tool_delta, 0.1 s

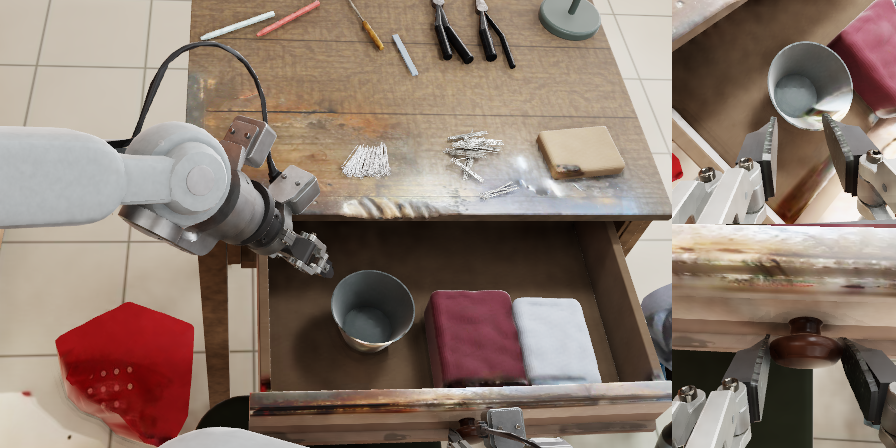R 263 950 363, -7 75 66, 99 -1 12, 45. L 59 820 516, 48 85 20, 77 -31 -56, 29. Camera 1005, 8 81 58, 100 -10 0

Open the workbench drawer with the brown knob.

R499498500501500500455 L498501501500499500501
